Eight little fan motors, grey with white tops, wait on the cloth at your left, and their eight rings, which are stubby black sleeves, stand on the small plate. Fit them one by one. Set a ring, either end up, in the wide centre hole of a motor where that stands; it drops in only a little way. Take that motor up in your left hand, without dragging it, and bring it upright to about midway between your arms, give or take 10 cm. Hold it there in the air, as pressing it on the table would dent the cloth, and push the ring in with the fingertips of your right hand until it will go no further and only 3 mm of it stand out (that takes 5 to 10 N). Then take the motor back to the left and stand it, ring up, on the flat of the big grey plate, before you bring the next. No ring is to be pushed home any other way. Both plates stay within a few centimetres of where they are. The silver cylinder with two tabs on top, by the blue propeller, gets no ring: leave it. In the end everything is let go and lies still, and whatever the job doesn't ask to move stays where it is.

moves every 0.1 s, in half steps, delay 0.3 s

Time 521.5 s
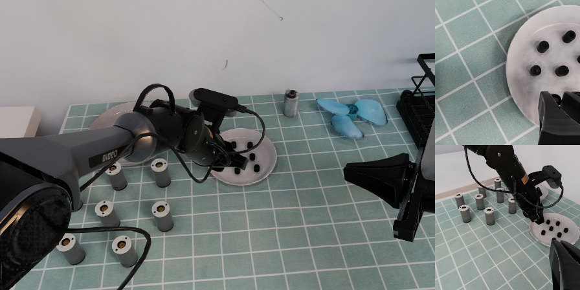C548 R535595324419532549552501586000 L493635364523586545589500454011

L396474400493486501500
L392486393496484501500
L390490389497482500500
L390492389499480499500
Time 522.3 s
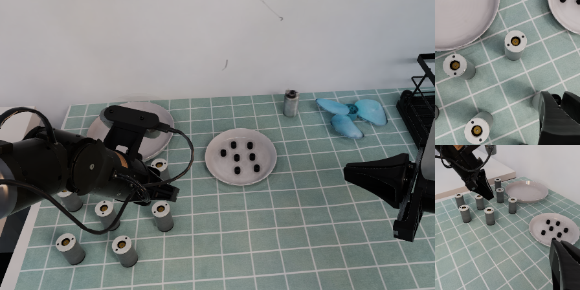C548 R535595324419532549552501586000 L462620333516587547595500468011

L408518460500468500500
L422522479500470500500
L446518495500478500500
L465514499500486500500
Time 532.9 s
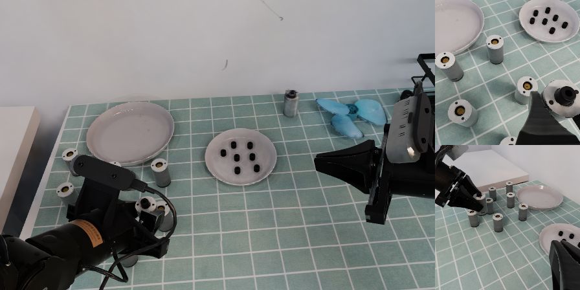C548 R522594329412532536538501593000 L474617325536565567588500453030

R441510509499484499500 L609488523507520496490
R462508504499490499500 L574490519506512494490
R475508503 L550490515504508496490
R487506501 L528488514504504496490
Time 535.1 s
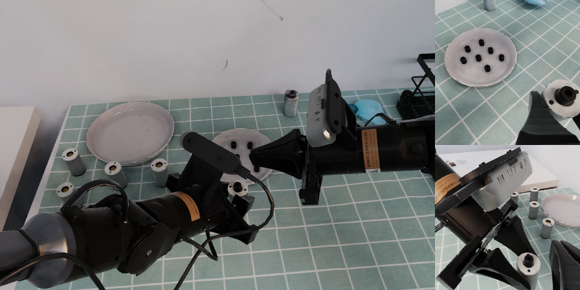C548 R505597332408533521523501597000 L502617330551561560577499436030

R477516492500494500500
R469524486500492500500
R466528483500490500500
R467528485501490501500
R469526486503492500500
R479524490503494500500
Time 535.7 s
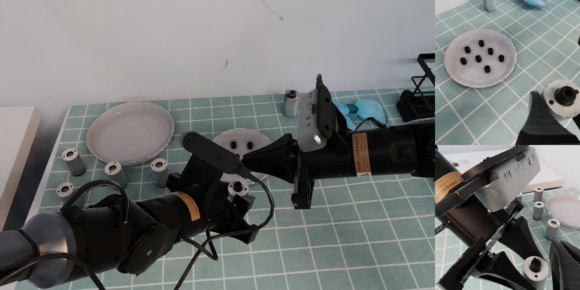C548 R502599331407532519520502598000 L502617330551561561577499436030

R487522493
R497526497501498499500 L503494503501500499490
R500532494500498497500 L504488504504500499490
R503542491497498494500 L507478507507500496490
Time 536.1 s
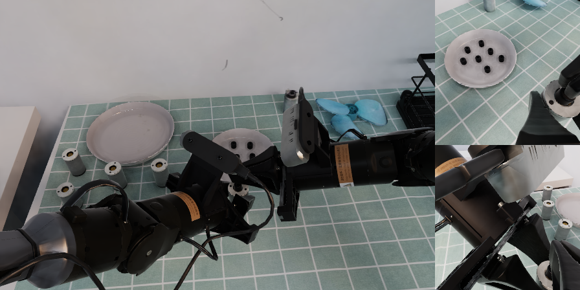C548 R498603330407532516517502599000 L502617330551561561577499436030

R506554489494498492500 L510472510508500494490
R510564487494498489500 L513462513511500491490
R511576486491498486500 L516450515514500489490
R514580483490500485500 L517440517517500486490
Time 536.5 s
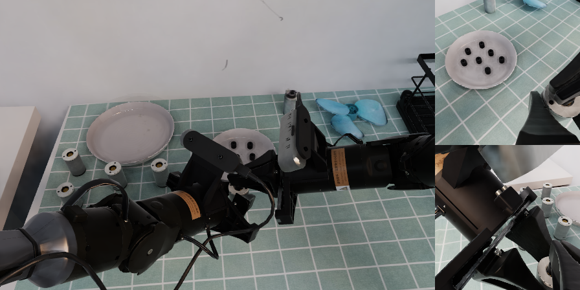C548 R498606330407532516517500599000 L502617331551561561577500436030

R515580482489500483500 L517434520518500484490
R515574482489500483500 L519432521518500484490
R514572483490498482500 L520432520518500484490
R508542486493498490500 L513454513513500490490
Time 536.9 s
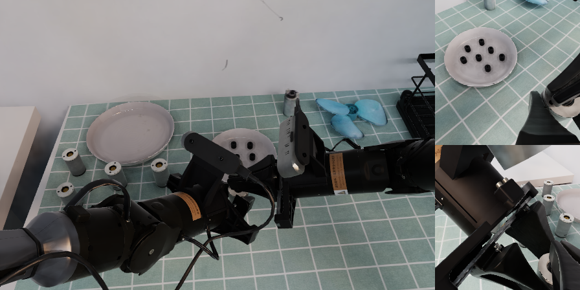C548 R498608330407532516517500599000 L502618331551562560577500436030

R503512489496498496500 L506476506506500494490
R500498492497498500500 L504486501504500496490
R499486493499498501500 L500494497501500499490
R501466493 L501492499
R503448494 L501492499
R531442505501504499500 L500492497
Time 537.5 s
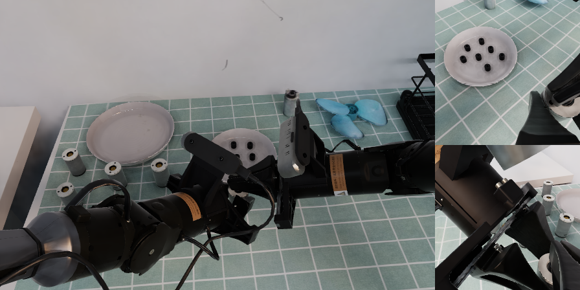C548 R498608330407532516517501598000 L502618331551562560577500436030

R557448517501512499500 L499494499
R551468517501512499500 L499494499
R533488507500506497500 L499494499
R514502497 L499494499
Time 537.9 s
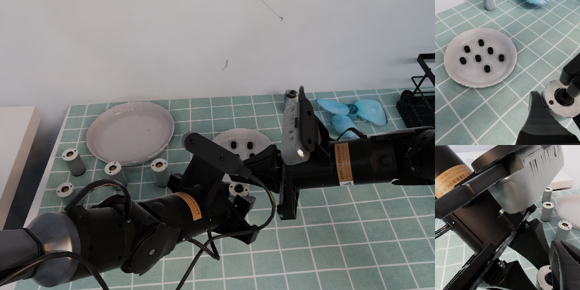C548 R500600331407531518519501598000 L502618331551561560577500436030

R508504494 L499494499
R508502494 L499494499
R506502494 L499494499
R506502494 L499494499
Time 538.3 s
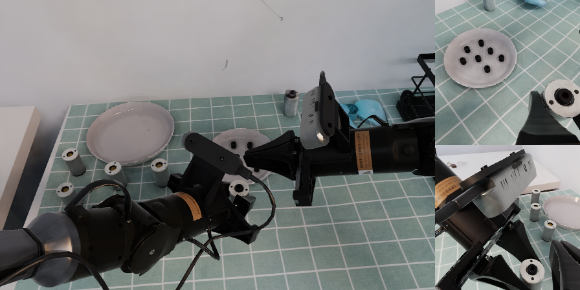C548 R504598333407531520522501598000 L502618331551561561577500436030

R506502494 L499494499
R506502494 L499494499
R507502496 L499494499
R507500496 L499494499
R504500499 L499494499
L499496499
hold
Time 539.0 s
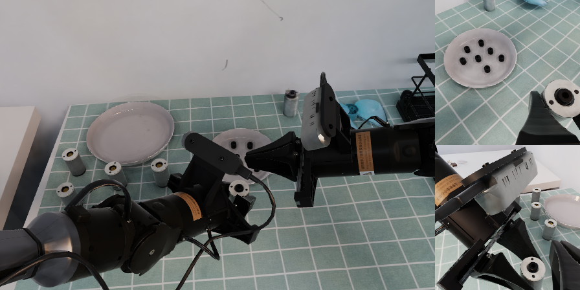C548 R504598332407532520522501598000 L502617331551561561577500436030

hold
hold
hold
R511498494500502500500 L490500510499496501490
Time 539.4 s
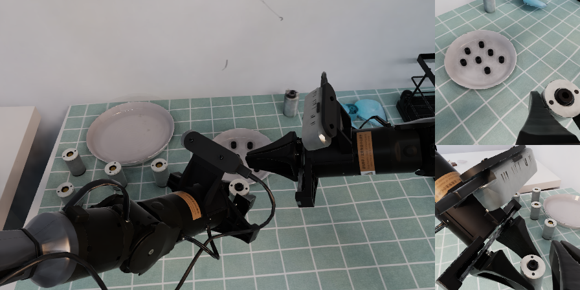C548 R504598332408532520522501598000 L502617331551561561577500436030

R523498491500506500500 L482500521499494501490
R547496484500512500500 L458498551499484501490
R568492480501520501500 L438498580499474501490
R592490475501528501500 L417500609497466503490
R607488471503532503500 L403506624494464503490
R603488472503534500500 L396508631492462503490
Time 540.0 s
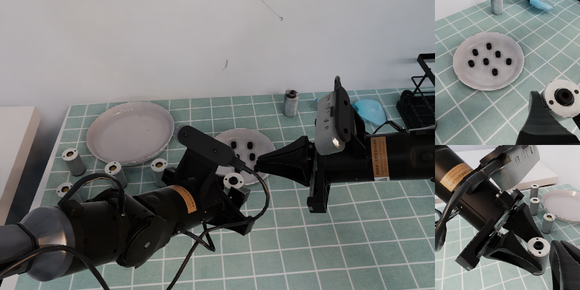C548 R511598329409533525527502596000 L498615337548560565581500441030

R595488475503532500500 L395508632493462501490
R568490483503524500500 L393510631492466503490
R549494490501518501500 L393510631492466503490
R524496496501510501500 L392510629492468503490
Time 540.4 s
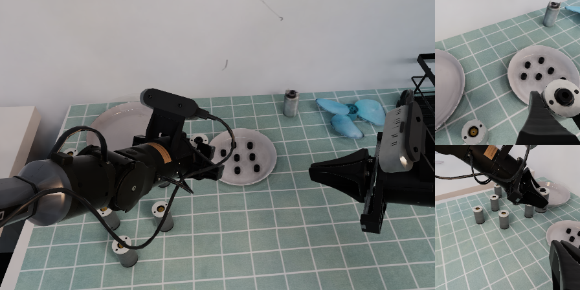C548 R526597325414533539542502591000 L484614355535560572590500457030

R510498499 L392510629493470501490
L392518621493472501490
L392524612492474500490
R501498504 L400540593492478500490
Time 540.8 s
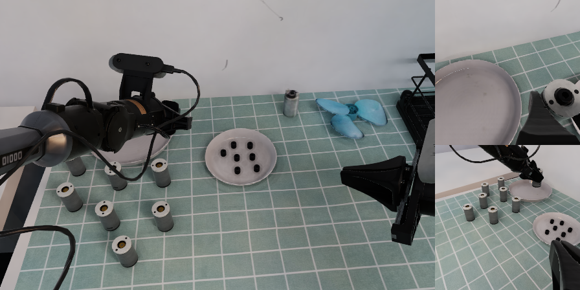C548 R534595322418533547550501586000 L466614381519562576597500476030

R501498504 L407554574493480499490
L428572550494486500490
L446584534494488500490
L468582521497494500490
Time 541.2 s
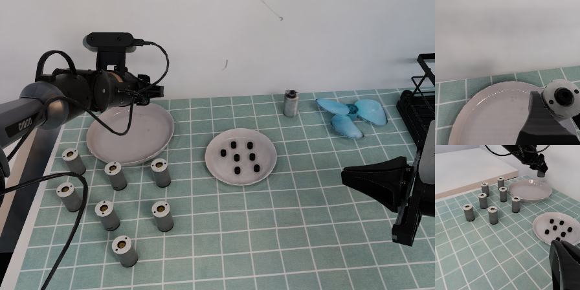C548 R534595322418532548551501586000 L452617396510563577599500488030

L480574517
L486552514
L487538510
L489526506
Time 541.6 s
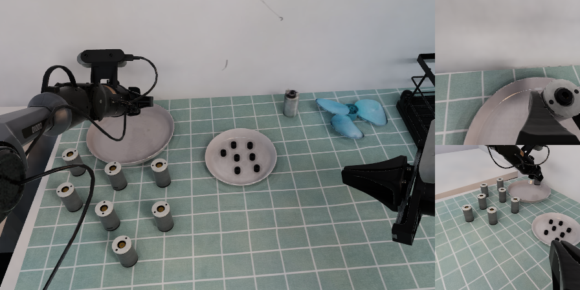C548 R534595323418532548551501586000 L444631401506565576600500493030

L490522504
L492520503
L493520501
L494518500
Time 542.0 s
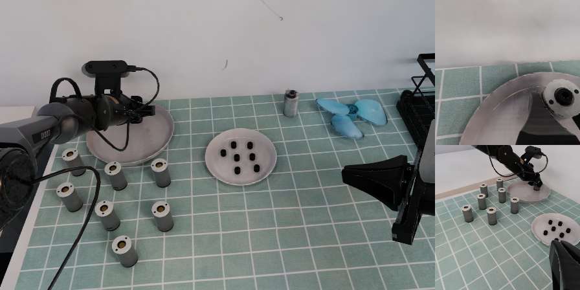C548 R534595323418532548551501586000 L444635402506564576600500492030

L494516500
L496514499
L496514499
L494514497
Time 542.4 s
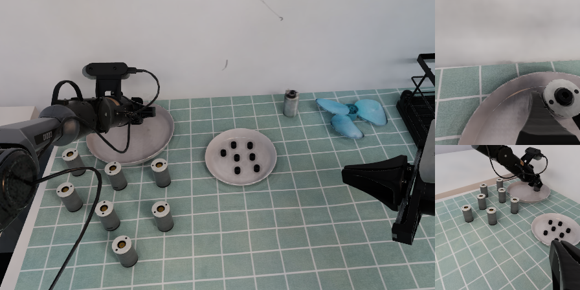C548 R534595323418532548551501586000 L444636403506564577600500493030

L493514499
L494514497
L496514499
L496514499
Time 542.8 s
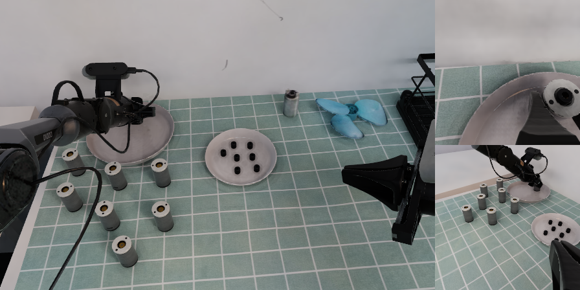C548 R534595323418532548551501586000 L444636403505564577600500493030

L494514497
L494514497
L496514499
L496514499
L494514497
L494514497
L494514497497498500514
L496514499497500500509
L494514497497498500506
L494516497
L496516496
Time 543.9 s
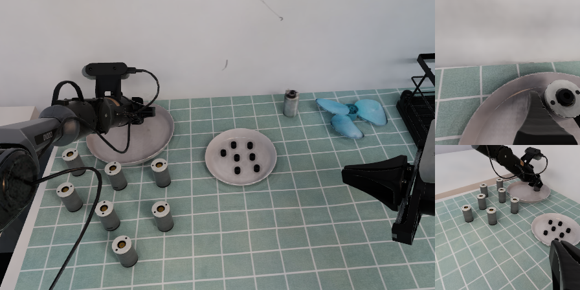C548 R534595323418532548551501586000 L444636403505563577600500494039

L496516496
L494508492
L493500487
L493480473
